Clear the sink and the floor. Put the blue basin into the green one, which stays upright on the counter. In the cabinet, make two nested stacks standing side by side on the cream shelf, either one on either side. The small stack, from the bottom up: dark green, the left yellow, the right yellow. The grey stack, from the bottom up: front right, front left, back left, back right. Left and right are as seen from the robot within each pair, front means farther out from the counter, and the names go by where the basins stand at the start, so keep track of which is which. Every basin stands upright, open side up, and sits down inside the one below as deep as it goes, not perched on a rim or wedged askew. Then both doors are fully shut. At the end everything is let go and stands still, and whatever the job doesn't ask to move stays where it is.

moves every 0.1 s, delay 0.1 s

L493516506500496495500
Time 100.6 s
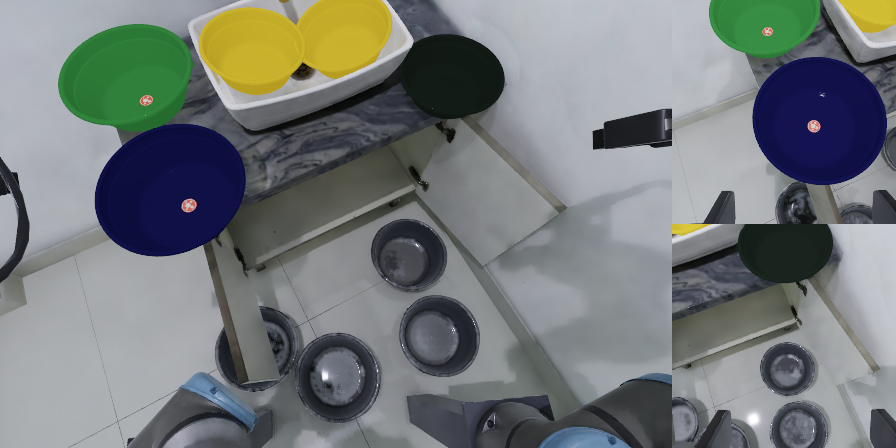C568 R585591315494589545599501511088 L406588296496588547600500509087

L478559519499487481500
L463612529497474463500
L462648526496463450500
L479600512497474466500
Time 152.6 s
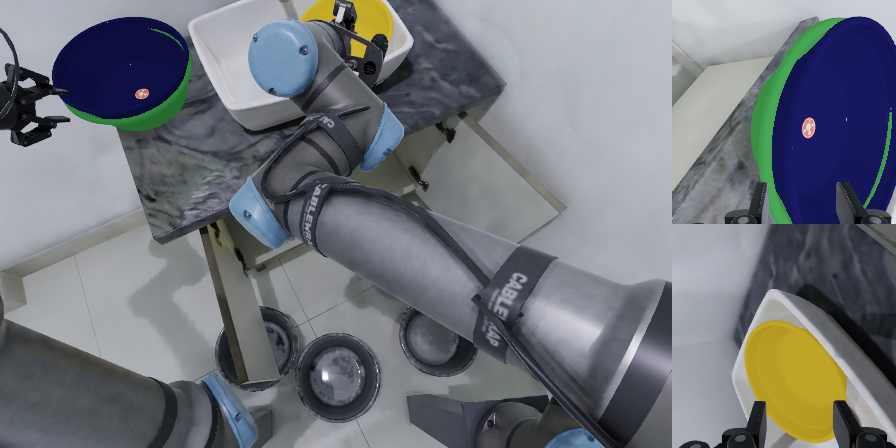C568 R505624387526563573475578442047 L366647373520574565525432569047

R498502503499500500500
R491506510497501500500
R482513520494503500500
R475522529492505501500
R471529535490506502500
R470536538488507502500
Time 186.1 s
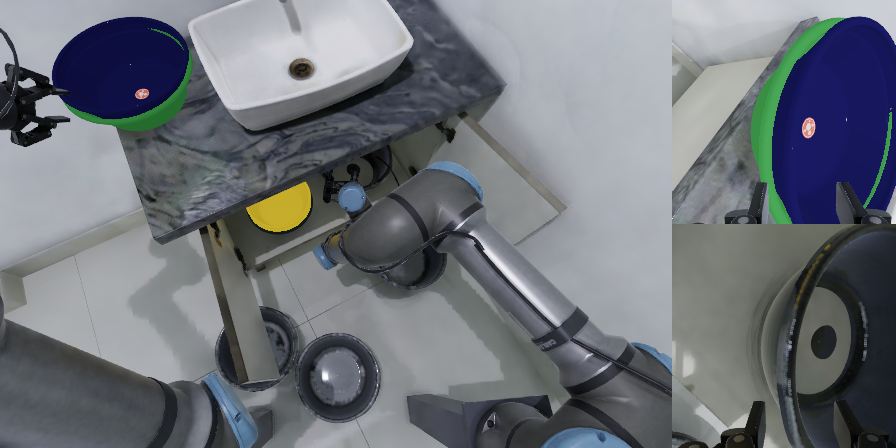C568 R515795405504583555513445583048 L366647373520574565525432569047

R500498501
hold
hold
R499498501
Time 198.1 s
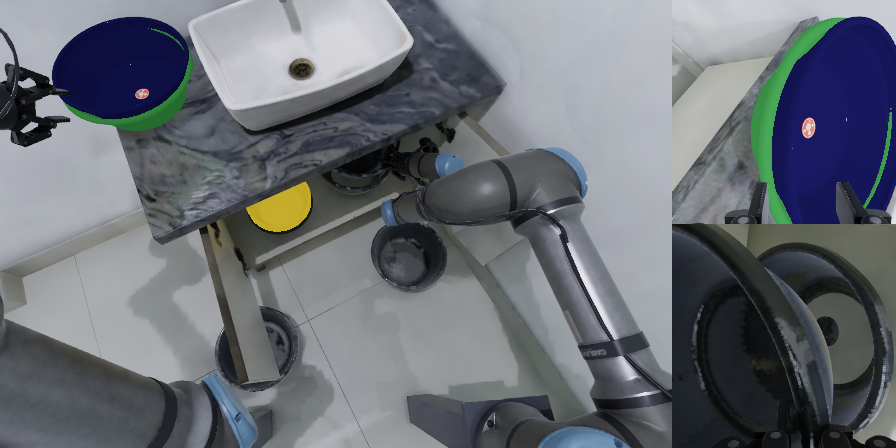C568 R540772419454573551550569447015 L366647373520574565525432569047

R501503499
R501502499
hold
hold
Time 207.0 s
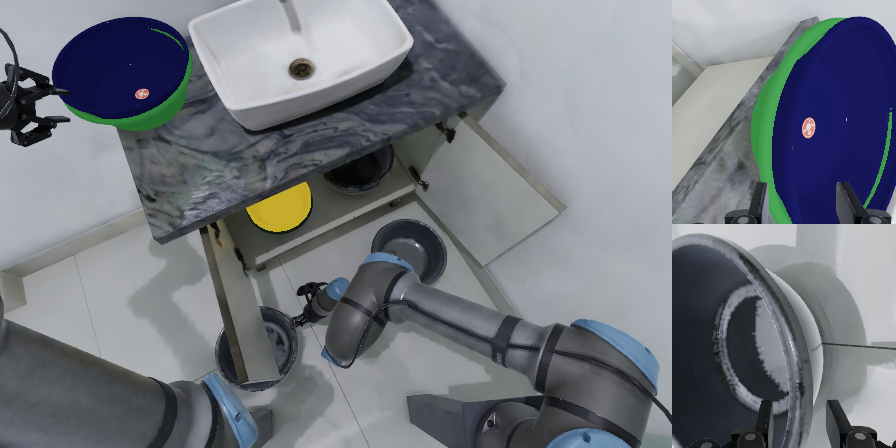C568 R463852290448582475574557535038 L366647373520574565525432569047

R493512496
R492511496
R492512496
R492512495
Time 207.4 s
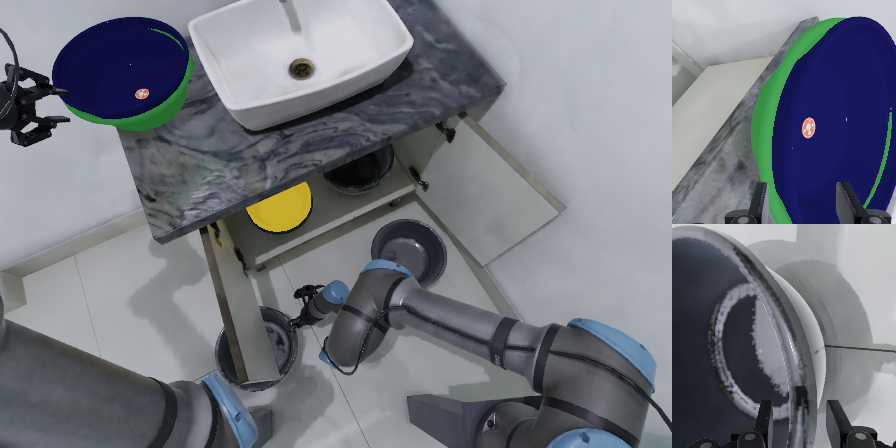C568 R460857288448582475574557535038 L366647373520574565525432569047

R493512495
R493511495
R493511496
R495508497
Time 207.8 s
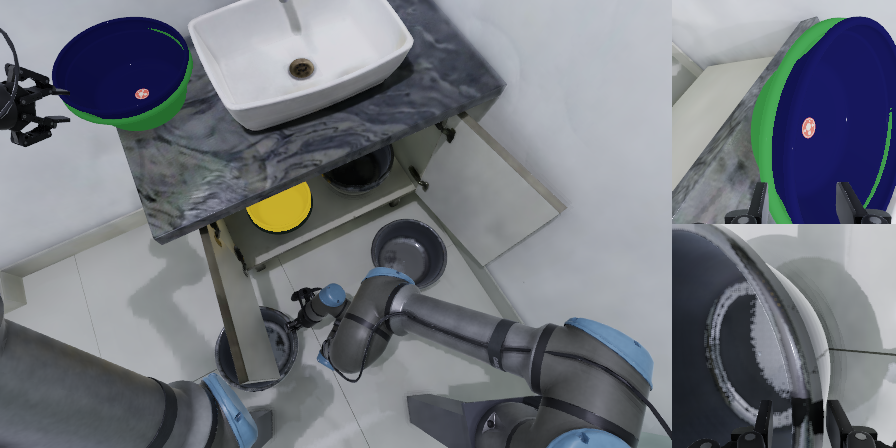C568 R458861287448582475574557535038 L366647373520574565525432569047

R495507497
R495507497
R495508497
R498505498501500500462
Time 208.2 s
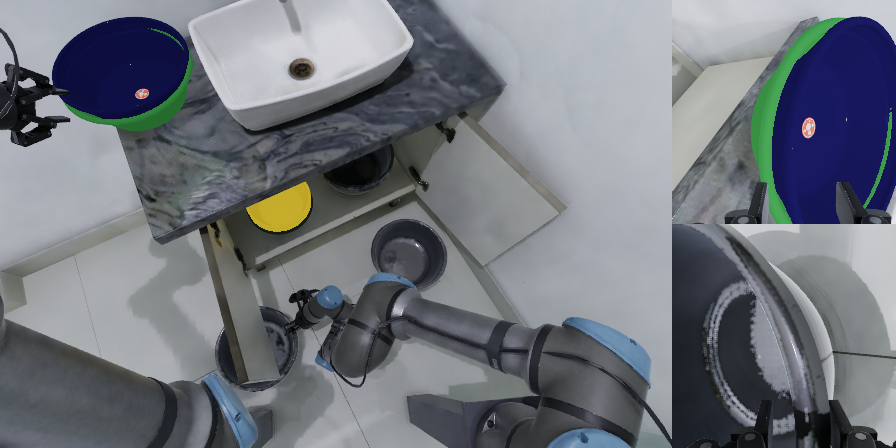C568 R456863286448582475574557535038 L366647373520574565525432569047

R499502499501500500462
R500500500500500500462
R499499500500501500478
R499499500500500501484
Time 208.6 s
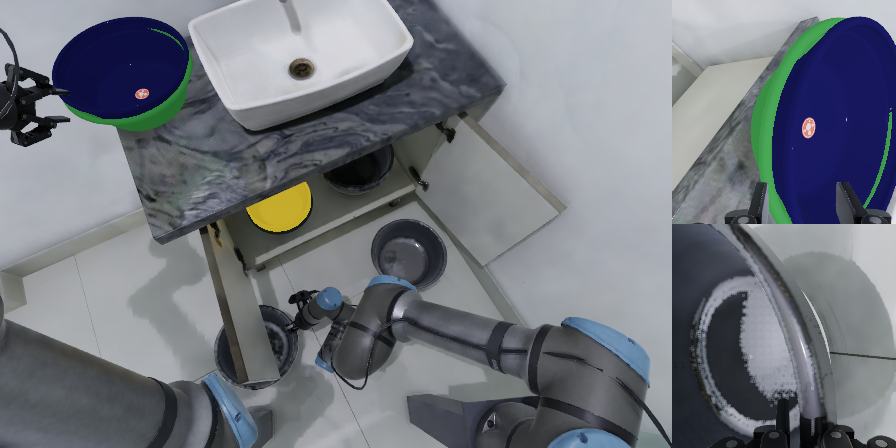C568 R455864285449582476574557536016 L366647373520574565525432569047

R499499500500500501484
R499500501500500500484
R501500500
hold
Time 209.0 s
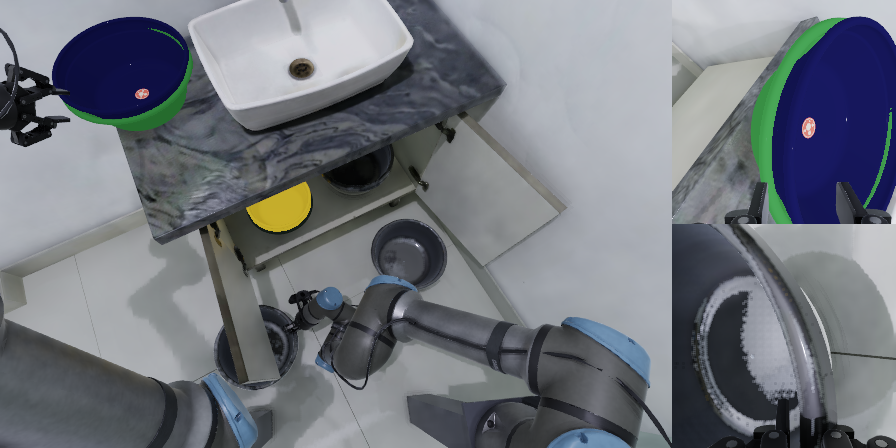C568 R455864285448582476574557536016 L366647373520574565525432569047

hold
hold
R499494500
R499489500
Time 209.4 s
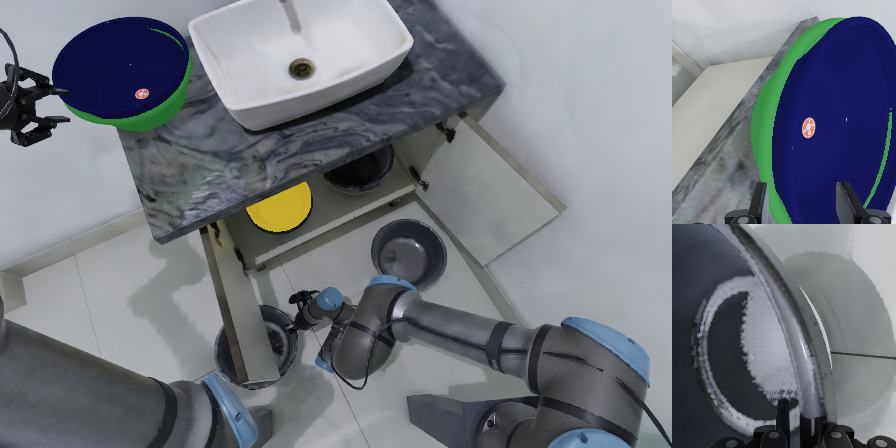C568 R456864285448582476574557535016 L366647373520574565525432569047

R499484500
R498483501
R498483500
R498483501
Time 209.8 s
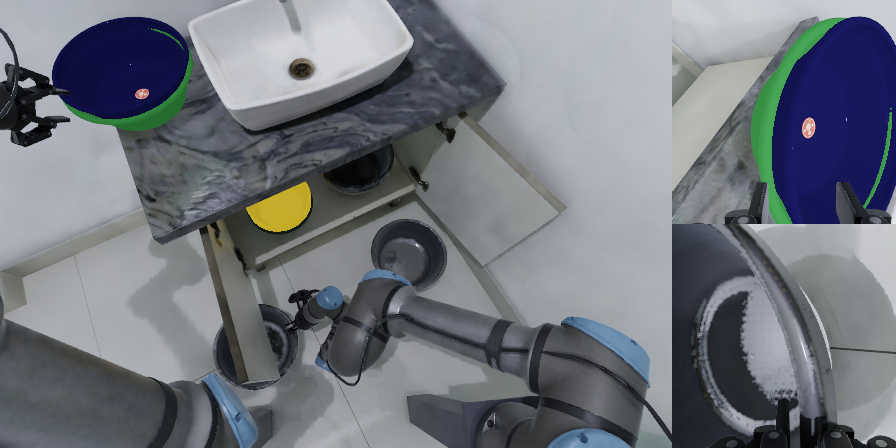C568 R456859285449582476574557535016 L366647373520574565525432569047

R499490500
R499495501
hold
hold
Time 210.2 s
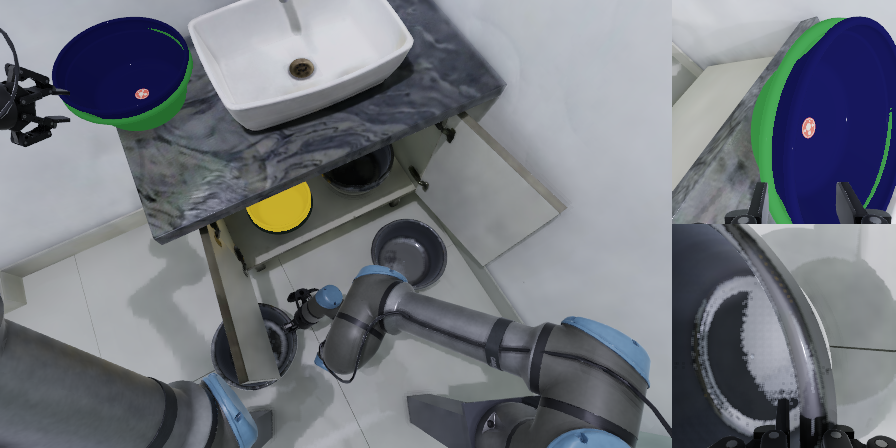C568 R455856285448582476574557535016 L366647373520574565525432569047

hold
R505499505
R519497517502503499490
R539494534504506497490
R561490549506509494490
R580484556507510492490
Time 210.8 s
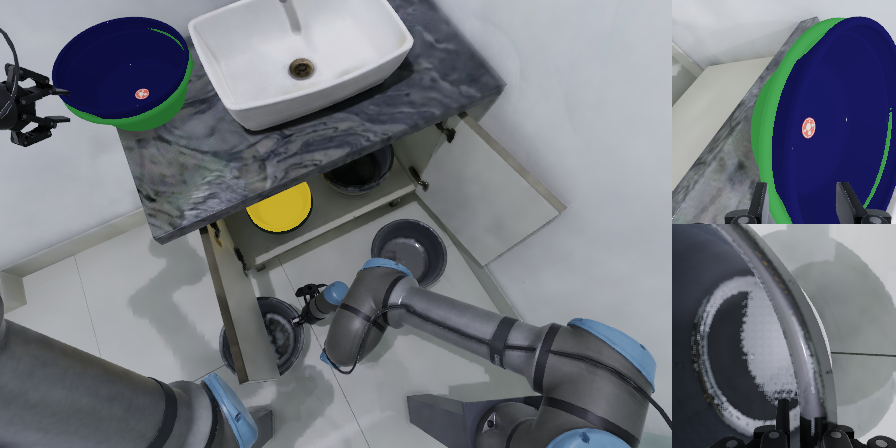C568 R465855293450584481577554533016 L366647373520574565525432569047

R596478555507511491490
R607472548507511490490
R612467538506511489490
R612463526505511489490
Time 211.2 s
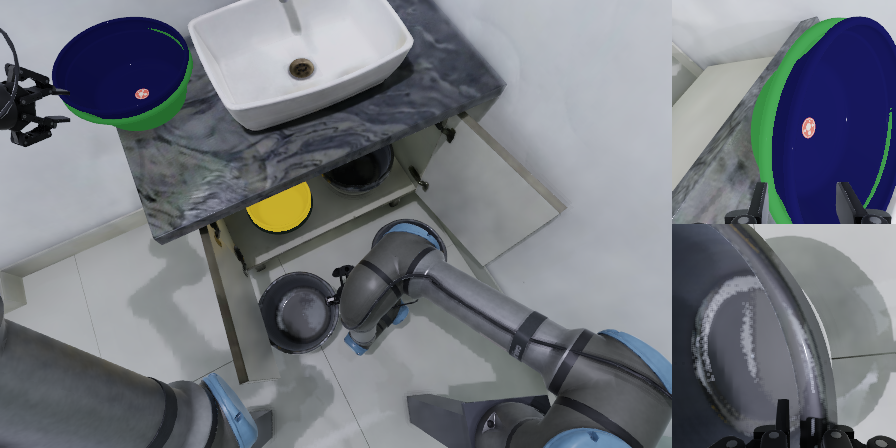C568 R496848310457590493586543527016 L366647373520574565525432569047

R603463514504510490490
R589465505502508491490
R568471500501506493490
R542481499500503495490
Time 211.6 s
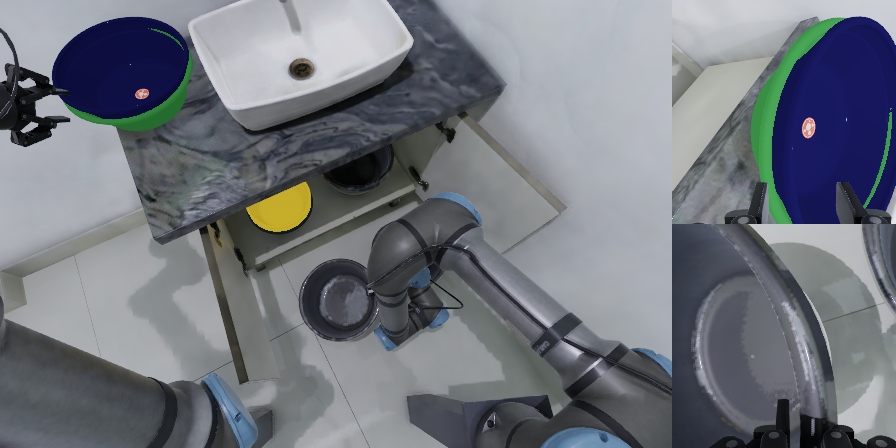C568 R538834317471596503594529517016 L366647373520574565525432569047

R517492499
R503497500
hold
hold
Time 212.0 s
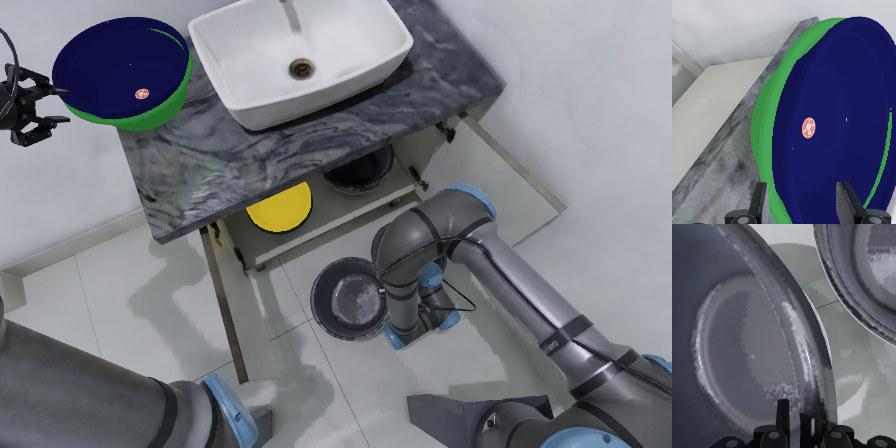C568 R545831316474596503595526515016 L366647373520574565525432569047

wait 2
R496491509501503502490
R488467532503510508490
R479433562505520515490
R477399586506527522490
R483376595506530525490
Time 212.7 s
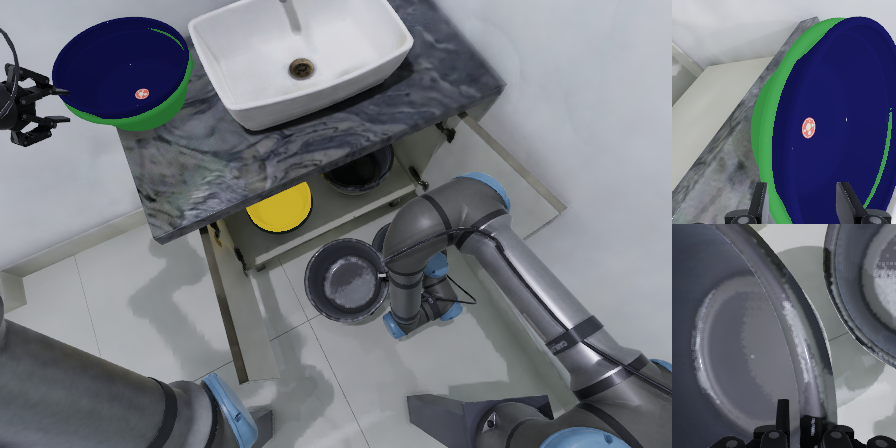C568 R540815331463592512593537501016 L366647373520574565525432569047

R493415562504519517490
R501412555504517517490
R508406551504516518490
R512386559505519521490
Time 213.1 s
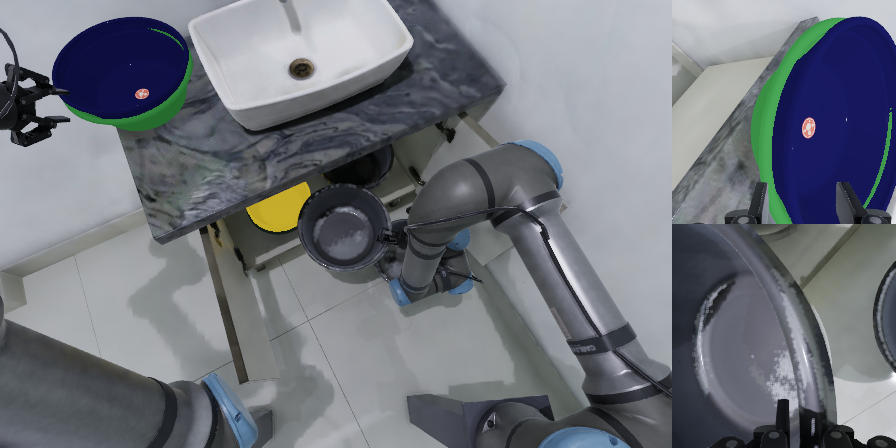C568 R537779356447580530578559480016 L366647373520574565525432569047

R510425534503512514490
R505467514501505506490
R502492503
hold
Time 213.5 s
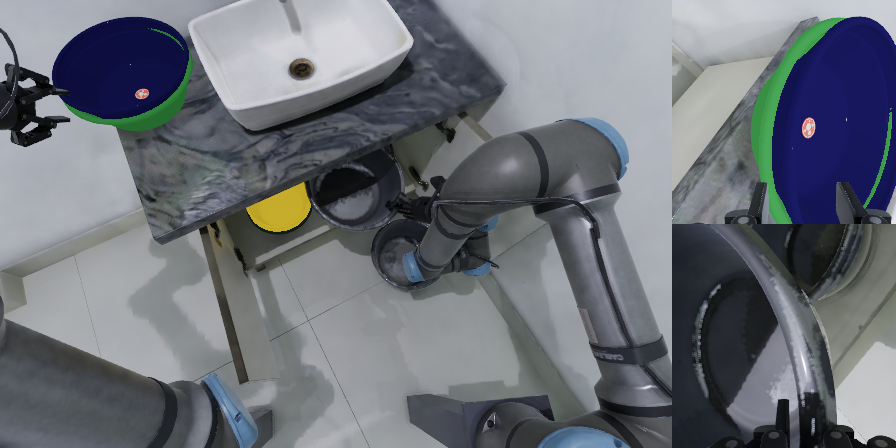C568 R540754368440569540564571472016 L366647373520574565525432569047

hold
hold
R499503507500502500490
R497512526499507499490
R495524551497514497490
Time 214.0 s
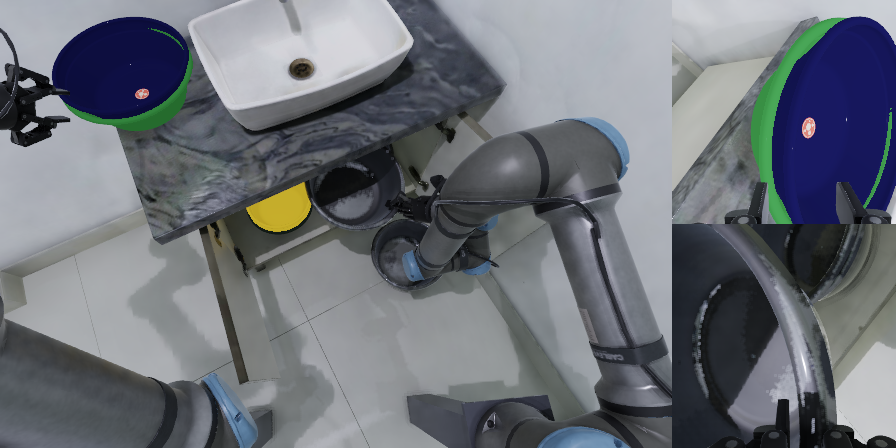C568 R540754370441569541564571471016 L366647373520574565525432569047

R492532570495519495490
R490531580495523495490
R489526581496524496490
R489520573497523498490
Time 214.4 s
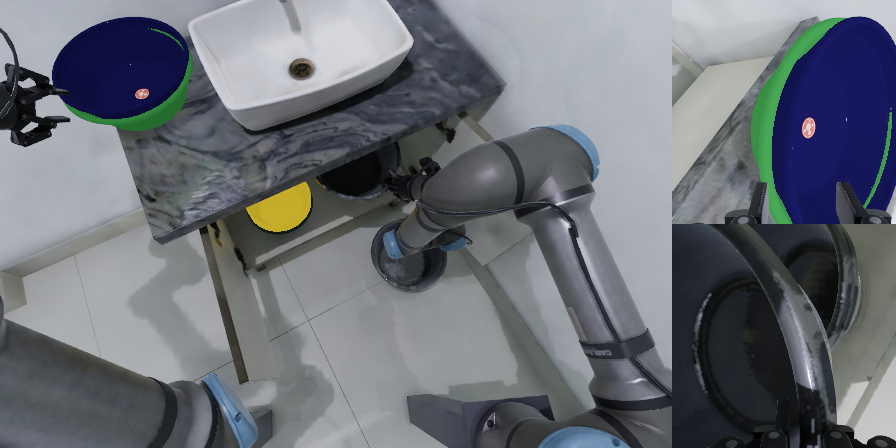C568 R537763396456574551558566453016 L366647373520574565525432569047

R490513558498519499490
R493508536499513499490
R497505515500506499490
R499504502
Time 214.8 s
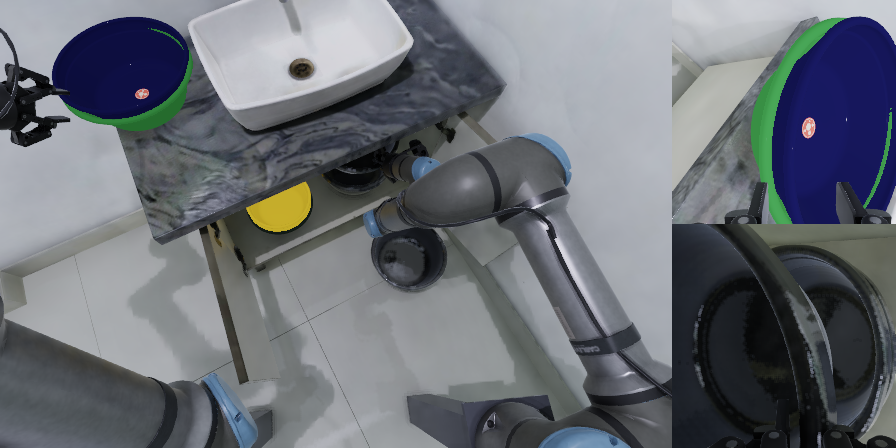C568 R534767416469576558547565440016 L366647373520574565525432569047

R500503498
R500503498
R500503499
R500502499
hold
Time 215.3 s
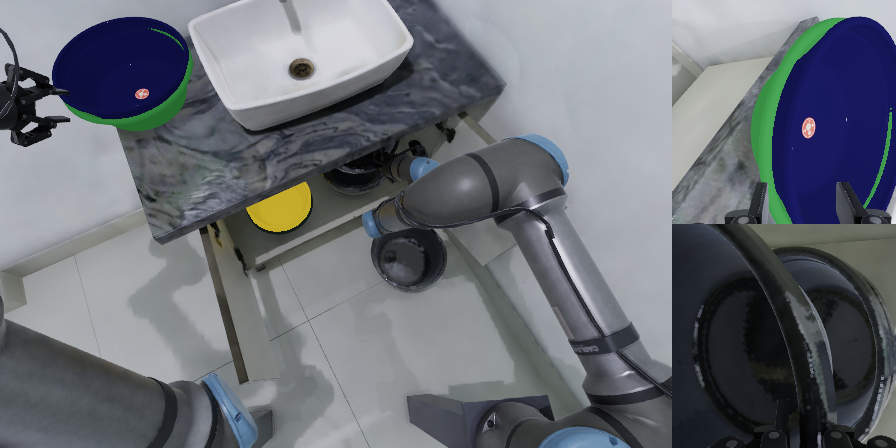C568 R534768416470576558547565440016 L366647373520574565525432569047

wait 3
R500506500499500500490
R500511500498500500490
R500514500
R500514501498500499490
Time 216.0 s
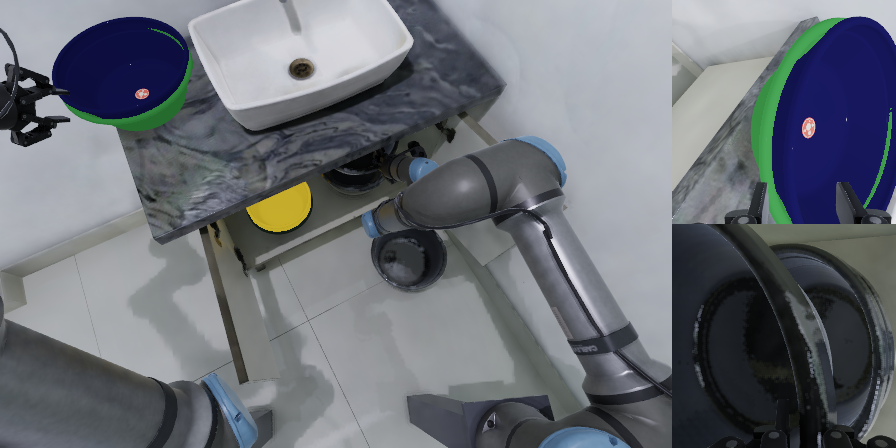C568 R534770416470577557547564439016 L366647373520574565525432569047

R501514501498501499490
R501514501
R500514500498501500490
R499514501498500500490
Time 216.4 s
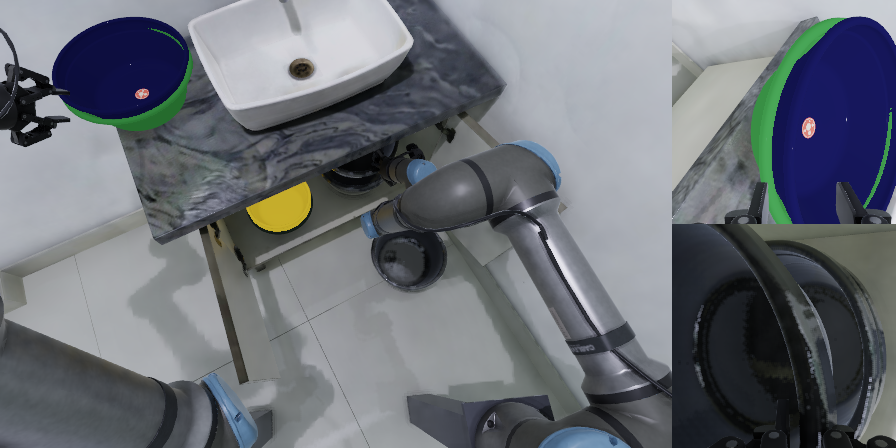C568 R534775416471578555547562437016 L366647373520574565525432569047

R499514501497500499490
R500514501
R500514501498500499490
R500514500498500500490
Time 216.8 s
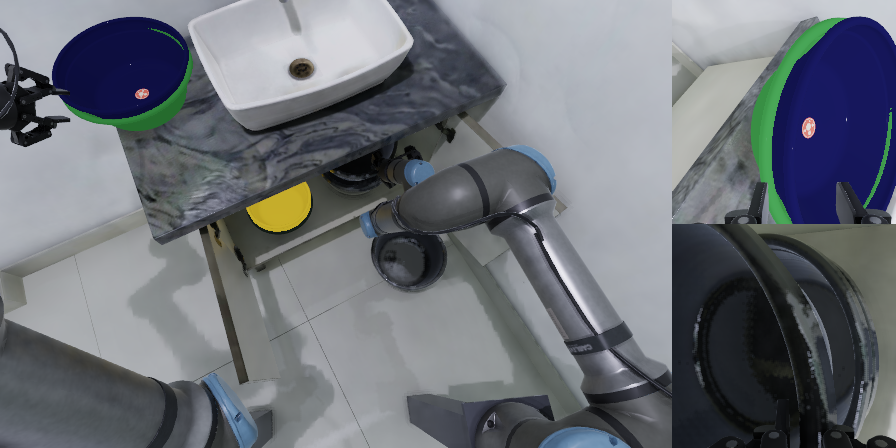C568 R534780417472580553548559435016 L366647373520574565525432569047

R500514500
R500515500498501500490
R500515501498501499490
R500514501
